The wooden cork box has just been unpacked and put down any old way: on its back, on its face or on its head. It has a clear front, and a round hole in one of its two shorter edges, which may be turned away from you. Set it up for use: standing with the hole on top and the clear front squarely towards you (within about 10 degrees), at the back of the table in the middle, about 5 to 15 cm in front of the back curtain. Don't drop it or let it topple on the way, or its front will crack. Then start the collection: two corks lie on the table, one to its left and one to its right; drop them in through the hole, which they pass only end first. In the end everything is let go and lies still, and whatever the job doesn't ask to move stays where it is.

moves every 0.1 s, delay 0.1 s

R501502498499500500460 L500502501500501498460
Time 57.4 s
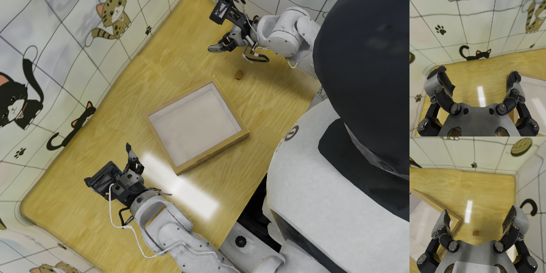C577 R506709379429560538546499589121e615701322 L434701281430526567570501572121e536693186

R502504496498499501460 L501503502499503497460
R505510491496498502460 L501506504498505494460
R508514488494498502460 L501509506498507492460
R510518484492497502460 L500511508497509490460
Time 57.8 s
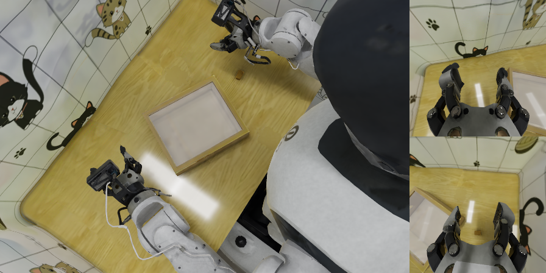C577 R507712377427560534544503590070e617701320 L435704283437532570574497568071e534694186

R511519482491497503460 L500514509496511488460
R512521482491497503460 L500514511496511488460
R513523482491497502467 L501515512496511488465
R513523482491497502484 L503517514496511487481
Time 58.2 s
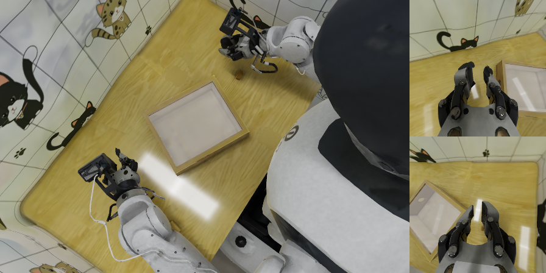C577 R510718369423560522539516591009e623699314 L436710287456546577582485556012e524694188

R513523481491497502500 L504519515496511487500
R513523482491497502500 L505522517495511488500
R513523482490497502500 L506524518495511488500
R513523482490497503500 L507526520495511487500
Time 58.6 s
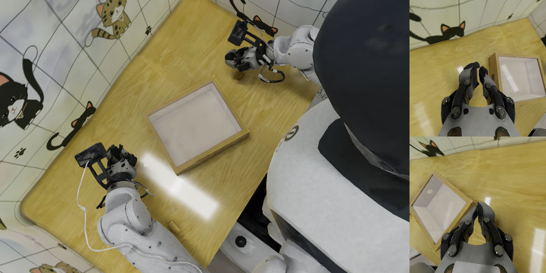C577 R515726361420559511533529590000e629697309 L439718293478557579586472543000e512694193

R512523482491497503500 L507527520495510487500
R513523482491497502500 L508529519495510487500
R513522482491497502500 L509530519495511487500
R511520484492497502500 L508528516495510488500
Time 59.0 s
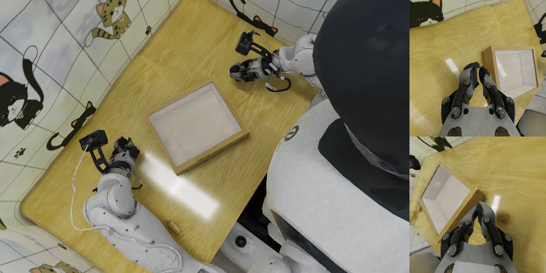C577 R519734354417555499527542587000e633695306 L443730301502564577585458532000e502693202

R510518486492497502500 L506524514496508489500
R507513490495498501500 L504517510497505493500
R506510494497499500500 L502512507498503495500
R503504497 L502505504499502497500
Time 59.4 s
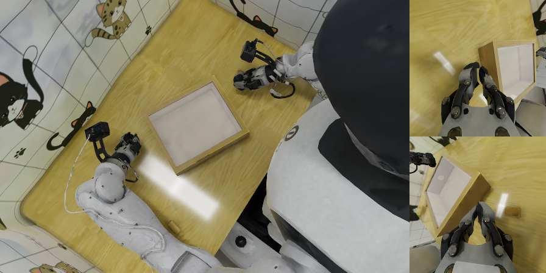C577 R522740349415552491522550583000e634694305 L446739305518567572582449526000e495690210

R502503499 L501502501
hold
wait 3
R499503499 L502502501
R497504498 L504504503
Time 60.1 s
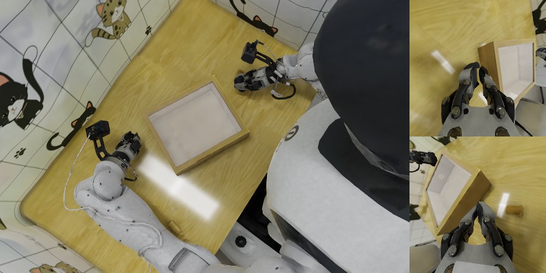C577 R522741348415552490522551583000e635694305 L446739306520567572581448526000e494690212

R492508495 L508509505
R488511494 L512513506
R487512493 L514514507
R488509494 L512512507
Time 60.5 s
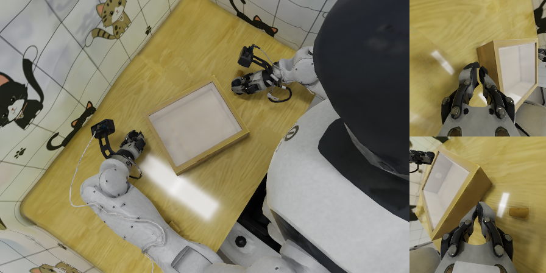C577 R520745347416553490522551583000e633695304 L449743308520567572581448526000e495691213

R490507495 L510509505
R491505496 L508507504
R492503496 L507505504
R493501497 L507503504
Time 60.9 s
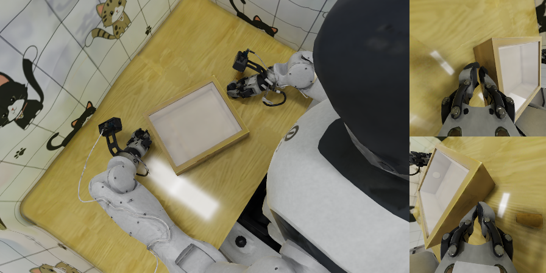C577 R517748345415553490522551583000e630696304 L453746310521567572581448526000e497692213

R494501498 L505503502
R494500498 L505501503
R493500497 L505500503
R494499497 L505499503
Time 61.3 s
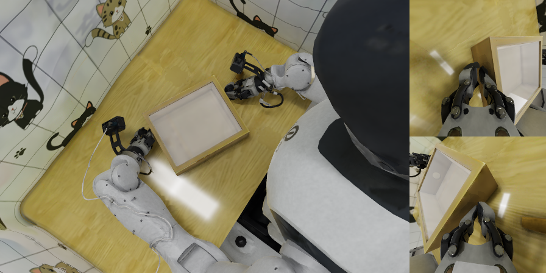C577 R515749344415552490522551583000e629697304 L455747311521567571581448526000e498692214

R496499498 L504500502
R497499499 L503500502
R497498499 L502500502
R497498499 L502499502
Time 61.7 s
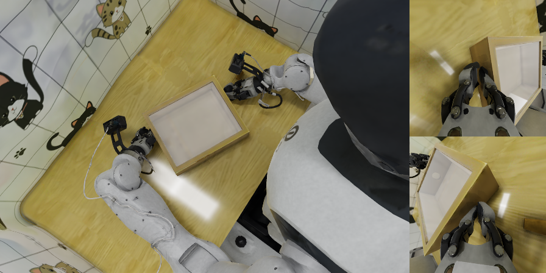C577 R514749343416553490522551583000e628697304 L455747312520567571581448526000e499693214

R497498499 L503499502
R497498498 L503499501
R498498498 L503499501
R498498498 L503500502
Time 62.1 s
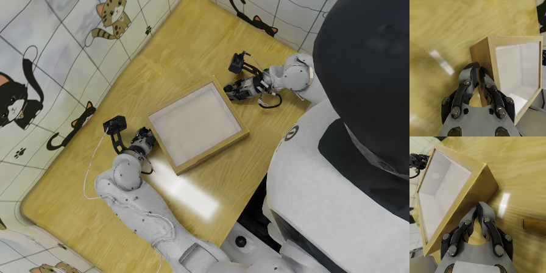C577 R514749343416553491523551583000e628697304 L455747312520567571581448526000e499692214

R498498498 L502500502
R500497496500501501500 L503499503501502500500
R501496493499502502500 L505499505501504500500
R505494487499504502500 L508498508501506499500
R508492483499505502500 L511498510501508499500
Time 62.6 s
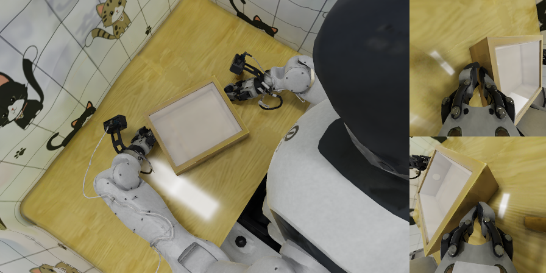C577 R515748343415552493525551582000e629696301 L456747312522567571582448524000e498692215

R511492478499507503500 L513498513502510499500
R513492476499508503500 L514497515502511499500
R514493474498508502500 L514497516501511499500
R512494474499508502500 L515497516501511499500
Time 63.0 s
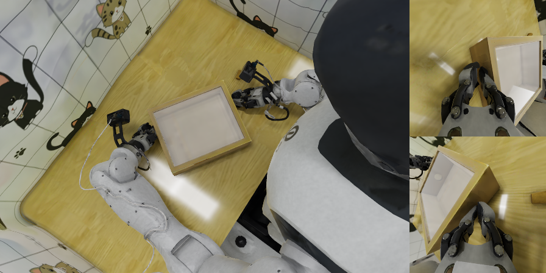C577 R521747337414551503534551579000e634690290 L458747315531567568584448513000e494690219

R505494482499505502500 L512498512501507499500
R503495483498504502500 L512498511501506499500
R503495484499505502500 L515499511501507499500e492493508
R503495482499505502500 L515499511501507498500e491493507
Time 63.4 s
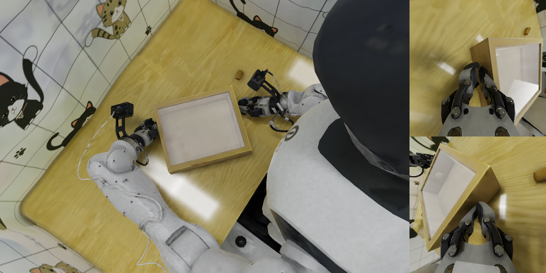C577 R526747332415551512542552575000e637684281 L460747318537567565585448505000e491687223

R499495485 L512500507501506499500
R498495487499501502500 L511500507501505499500
R498494489500502502500 L511500507501504499500
R499495488 L512501507501504499500
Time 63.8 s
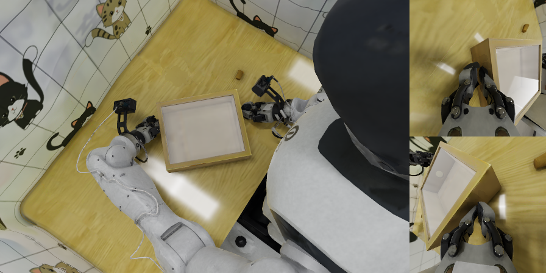C577 R528748328416551517546552572000e638680276 L462747320540567562585448500000e488685225

R499495488499501502500 L511501507501505499500
R498495490 L511501506500504499500e494495504
R497495491499501502500 L510501506500503499500e494495502
R497495490499502502500 L510502504500504499500
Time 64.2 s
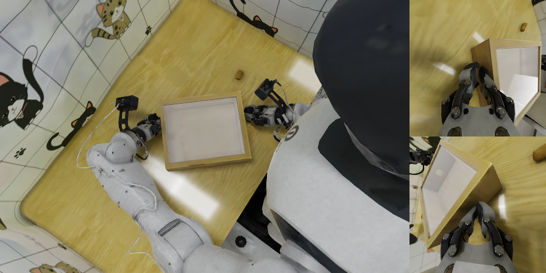C577 R530748326416551519548552571000e639677273 L463747322543566561585448497000e487684227

R496495491 L509501503500503499500
R494495494 L509501503
R493495496 L508500503
R493495496 L509500503
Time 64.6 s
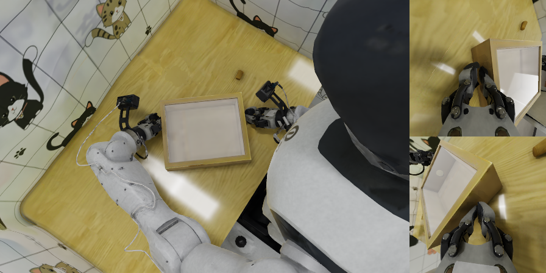C577 R530748325417551521550552569000e639676272 L463747322544567560585448496000e486683228

R493495496 L509500503
R493495496 L509500503
R493495496 L509500503
R493495496 L509500503
R493495496 L509501503
R493495496 L509501503
R493495496 L509500503
R493495496 L509500503
R495495496 L508500503
R496496496 L506500502
R498497497 L504500502
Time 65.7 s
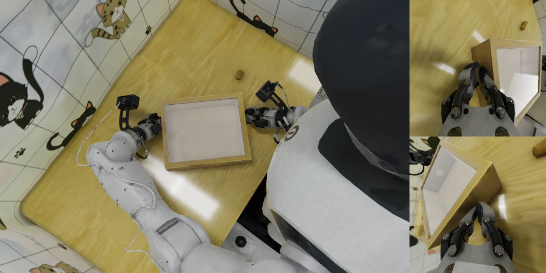C577 R530748325417551521550552569000e639676272 L463747322544567560585448496000e486683228

R501498498 L501499501
R503499499 L498498501
R506501501 L495498500
R513498502e511493504 L488495499
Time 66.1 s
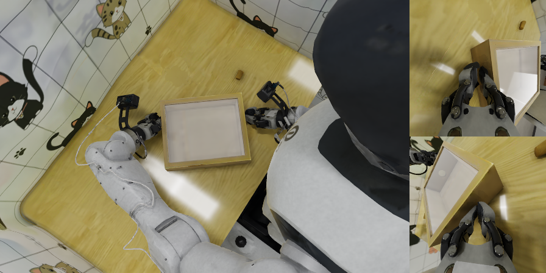C577 R530747324415550520548553570000e640675272 L463746322545566560585447494000e485681229

R519494502 L481491498e486486504
R520490502 L479489499e485485504
R517490501 L481492497
R513492501 L486494498
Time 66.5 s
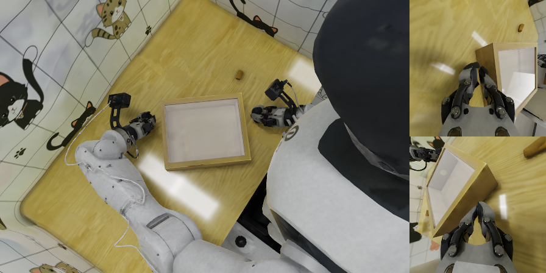C577 R536744325415550520548554570000e644672273 L457743322546566560584447494000e481677231

R511493501 L488495498
R509494501 L491496499
R507496501 L494497500
R506497501 L495497500
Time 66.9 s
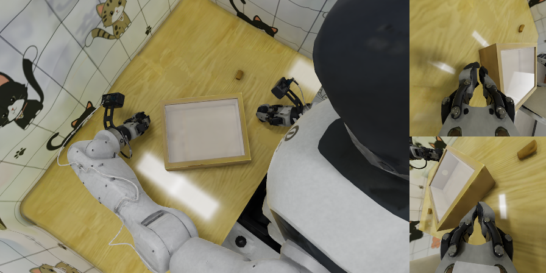C577 R540742325416550520548553570000e647668272 L454742321545566560585447494000e479675232

R507496501 L495497500
R507496501 L494496500
R507496501 L494497500e494493500
R505498501 L496498500e494494499
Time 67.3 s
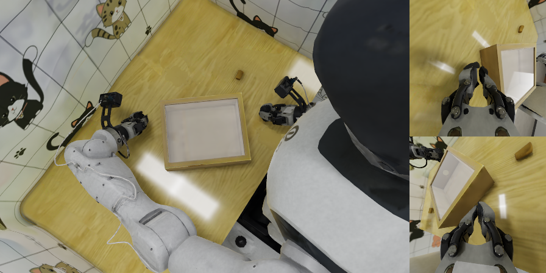C577 R542740325416550520548554570000e648666272 L452740322546566560584447494000e478674233

R503499500 L497501497
L498501498
L498499499
L498499499
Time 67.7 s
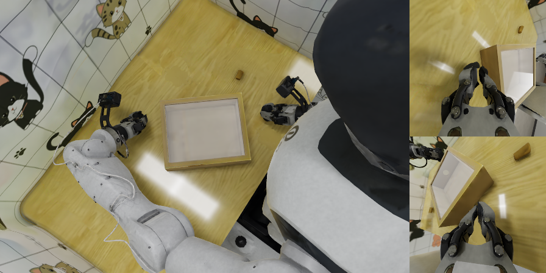C577 R543740325416550520548553570000e648665272 L452740321546566560585447494000e477672233

hold
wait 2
R496496503501498500500 L500498496501498500500
R492493505501496500500 L501496492501496500500
R483484512500492500500 L504494482500492501500
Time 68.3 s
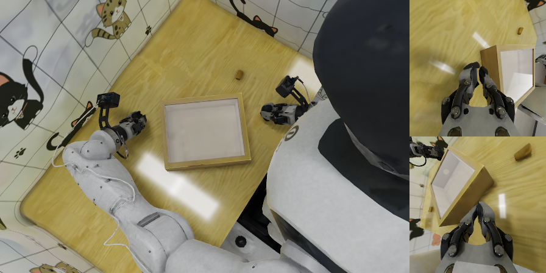C577 R542739325415550518547553571000e648666274 L451739320544566561585447496000e477674229

R476479516500488499500 L507490476500489501500
R466473522502485500500 L510487467502486501500
R461471523501483500500 L511485462502483502500
R455473525501483500500 L513486456501483501500
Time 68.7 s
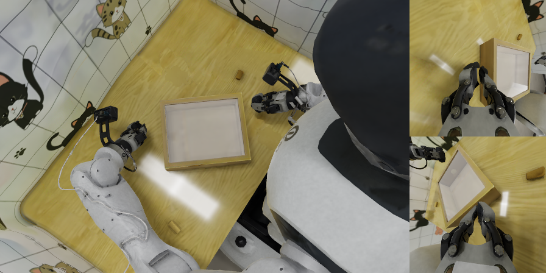C577 R533732330415553501534554577000e647677285 L452734310530566569585448512000e483681207

R452477525501483500500 L515485456502483501500
R450485523500483500500 L518489457502483501500
R448490522500483500500 L522492457501483501500
R448497520500483500500 L525499460500483500500
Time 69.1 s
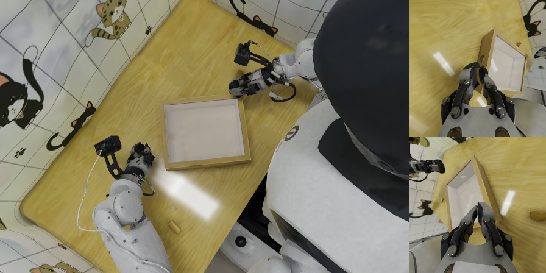C577 R515725338418554479514554583000e633694310 L457729294509564576579449533000e495681181

R447500518500482500500 L527504463501483500500
R449507514500482499500 L530511468501483500500
R449511513501483499500 L533515471500483499500
R451517510501483498500 L536519476501483499500
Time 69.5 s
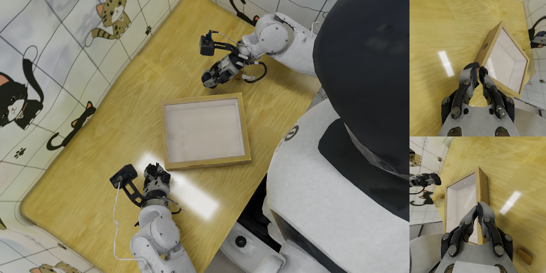C577 R495727343427554458493555583000e609700332 L466730280488563577569450552000e512677164

R451520508501483498500 L536522479501482499500
R457520506501485498500e440479533 L534523482500484498500
R463518505501487498500e445474528 L532520486501487498500
R476514506502491498500 L523515491501491499500
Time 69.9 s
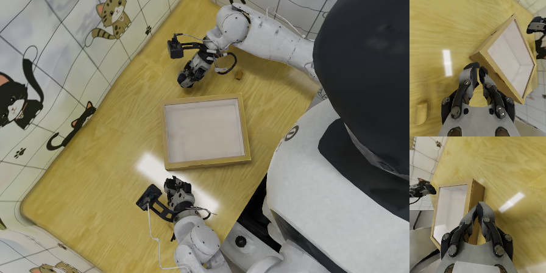C577 R478736345440556443475554580000e586694344 L477738272469562573555449566000e530675159

R483508503501494498500 L517511494500494499500
R491504501 L508506497500497499500
R496501501 L504503499
hold
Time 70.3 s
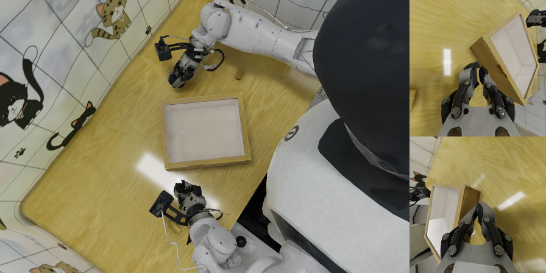C577 R472739346445558440470553579000e574689348 L483741270464561571549448570000e538674159

hold
hold
R500502497 L500504503
R501505494 L500506506
R502510488 L500510512
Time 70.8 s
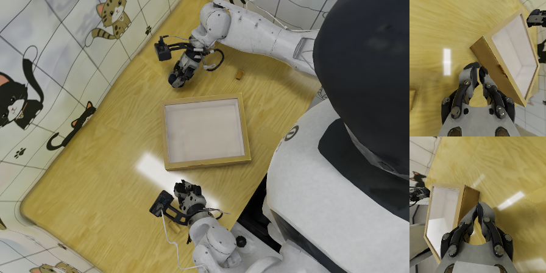C577 R472740346445558440470553579000e574689348 L482742271464561570549448570000e537675160

R503513485 L500513515
R503510489 L500509511
R502507491e507502501 L500507510
R501506491e507502502 L500507510
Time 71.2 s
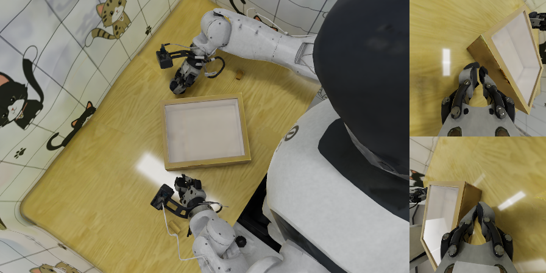C577 R473743342445558440470553579000e576691346 L482746275465561571549448570000e537679163

R503507491 L500506510
R503506492 L500505508
R502504495 L500503506
R501503495 L500502506
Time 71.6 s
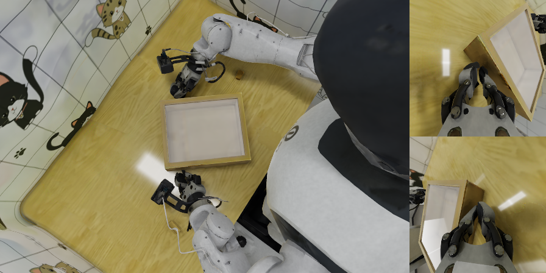C577 R473745339445558440470553579000e577691346 L482748279465561571549448570000e536682166

R501501494 L499502506
R501501492 L500502507
R501501494 L500501505
R501501495 L500501504
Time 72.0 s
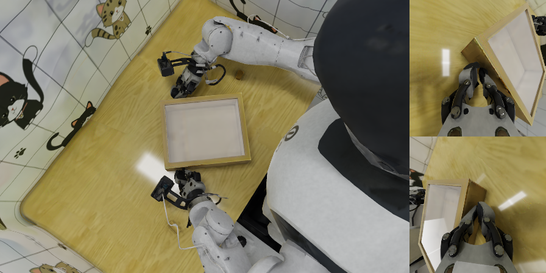C577 R474746337445558440470553579000e578692346 L482748281464561570549448570000e536683168

R500501497 L500500503
R500501497e503499503 L501499503
R501501497e503499503 L501498503
R501501497 L501498503
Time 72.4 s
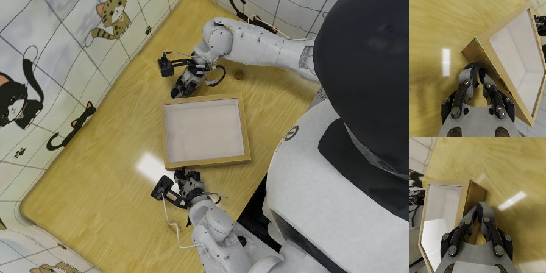C577 R474746337445558440470553579000e579692346 L482749281464562570549449570000e536683169

R501500497 L501498503
R501500497 L501498503
R501500497 L501498503
R500500497 L501498503
R500497498499500500500 L500493504
R500494496 L499487508502502500500
R498486496498501501500 L495475513503505501500
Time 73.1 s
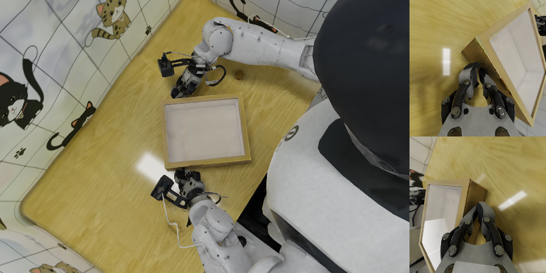C577 R474746337445559440471553579000e579692346 L482749281465563570549449571000e535683169

R497479496497502501500 L491466517504506502500
R495472497497502502500 L487458519505507502500
R496470496498502502500 L486455520506507502500
R496468495498503501500 L484455519505507502500
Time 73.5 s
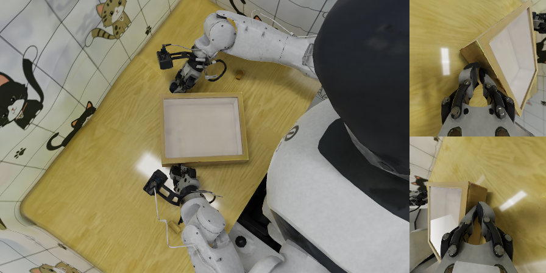C577 R473738339442558443475554580000e581692347 L479740283471563572553448567000e530683168

R496469494498503501500 L485457518504507502500
R496469494498502502500 L485458518504507502500
R496469494498502502500 L486460518504508502500
R496469493498502502500 L486461518504508502500
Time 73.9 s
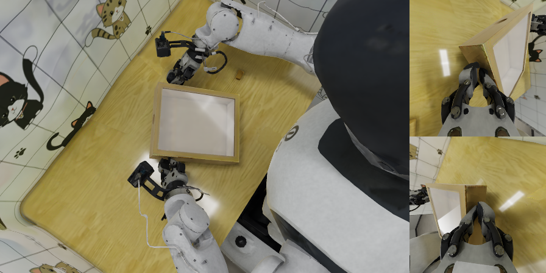C577 R471727343438558447481554582000e583692349 L472729287477563574558448562000e522684169

R496469493498502502500 L486462518504508502500
R496470493498502502500e504495509 L488463519504508501500
R495471492498502502500e503494510 L488462521505508501500e476504515
R495472495500502502500 L485457525506509503500
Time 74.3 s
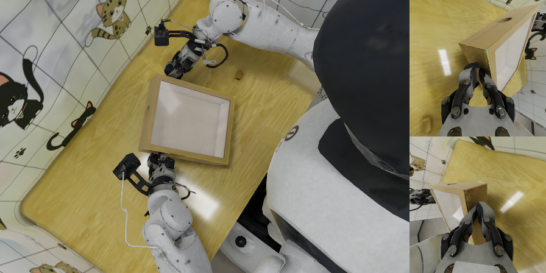C577 R470716346434558452488555583000e585691351 L466719290483563576563448558000e513684172

R495473489499501502500 L487468518503508502500
R495474489498501502500 L491470519503508500500
R495474490498501502500 L491470519504508500500
R495475491499501502500e499495507 L491472517504509501500
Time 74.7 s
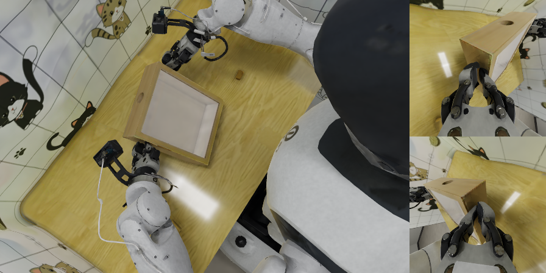C577 R469708349431558457495555584000e585689353 L458710294489563577568449552000e503684177

R494476492499501503500e500494509 L491474516504509501500
R494478491499501502500 L491478516503508500500
R495481490499502502500 L492480518503508500500
R494483491499502502500 L492482520503508500500
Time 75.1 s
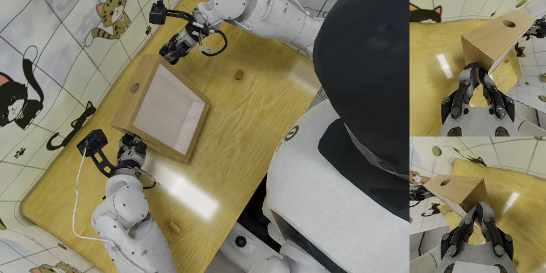C577 R468702351428558462500554584000e586687356 L451703298495562578573449545000e494683183

R494484493498502502500 L493483520503508499500
R494486492499502502500 L495486520503509499500
R493485491499502503500 L494488520503509500500
R492487490499502503500e499498502 L494490520503508500500
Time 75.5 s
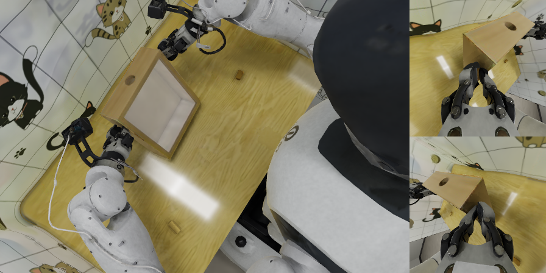C577 R467699353426559468507554584000e585687356 L445699302502562578576449539000e487681190

R492489491499502503500e499498502 L495490520503508499500
R494490490499501502500 L496490521503509499500
R493488490499502502500 L496489523503509499500
R492486490499502502500 L496487523503508499500
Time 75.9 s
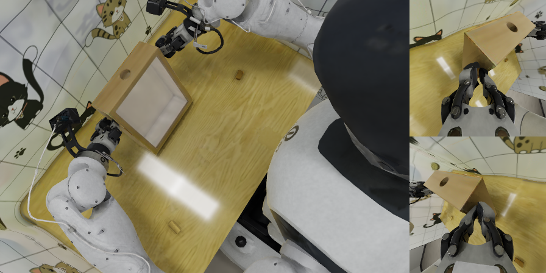C577 R465698355423558473513555583000e586687356 L439698306508562578580449532000e481678197

R491483488499501503500 L497485522503508499500
R493486487499499503500 L503487518503506499500e487489511
R493486486499499503500 L504488518503506499500e488488509
R493486486499500503500 L505491517503507499500
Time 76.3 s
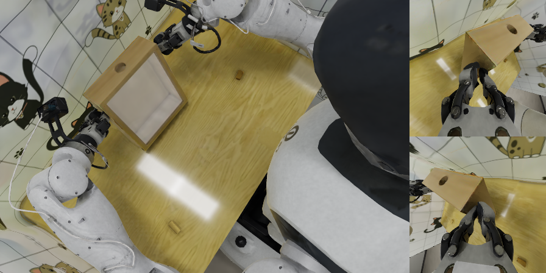C577 R464696357422559478518554582000e585687356 L433695310512562578581449528000e475674203

R492485486500499503500 L504489517503507499500
R494487486500498503500 L508490515503505499500
R494489486499498503500 L509490516503505499500
R494490486499498502500 L509492516503505499500e492490507
